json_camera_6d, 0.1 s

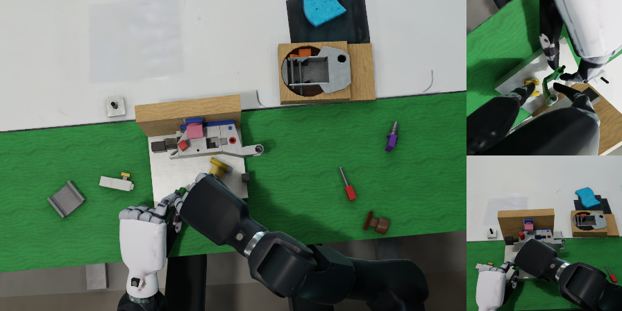R -63 79 1112, -20 -22 95, -86 -44 -28, 24, tips 7 95 172, 8 139 186, -6 94 121, -25 98 124, -43 98 120. L -93 72 1131, 53 -69 48, -16 -64 -75, 11, tips 4 119 162, 5 157 166, 14 113 108, 34 116 106, 51 119 104. Camera 1218, 0 -13 -99
{"right": {"position": [-0.063, 0.079, 1.112], "rotation": [-0.478, 0.872, 0.103, -0.855, -0.435, -0.281], "gripper": 0.024, "thumb": [0.007, 0.095, 0.172], "index": [0.008, 0.139, 0.186], "middle": [-0.006, 0.094, 0.121], "ring": [-0.025, 0.098, 0.124], "little": [-0.043, 0.098, 0.120]}, "left": {"position": [-0.093, 0.072, 1.131], "rotation": [-0.831, -0.320, 0.455, -0.161, -0.644, -0.748], "gripper": 0.011, "thumb": [0.004, 0.119, 0.162], "index": [0.005, 0.157, 0.166], "middle": [0.014, 0.113, 0.108], "ring": [0.034, 0.116, 0.106], "little": [0.051, 0.119, 0.104]}}

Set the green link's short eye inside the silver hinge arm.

{"right": {"position": [-0.063, 0.074, 1.119], "rotation": [-0.479, 0.872, 0.098, -0.853, -0.436, -0.287], "gripper": 0.024, "thumb": [0.007, 0.095, 0.172], "index": [0.008, 0.139, 0.186], "middle": [-0.006, 0.094, 0.121], "ring": [-0.025, 0.098, 0.124], "little": [-0.043, 0.098, 0.120]}, "left": {"position": [-0.093, 0.072, 1.131], "rotation": [-0.831, -0.320, 0.455, -0.161, -0.644, -0.748], "gripper": 0.000, "thumb": [0.004, 0.119, 0.162], "index": [0.005, 0.157, 0.166], "middle": [0.014, 0.113, 0.108], "ring": [0.034, 0.116, 0.106], "little": [0.051, 0.119, 0.104]}}
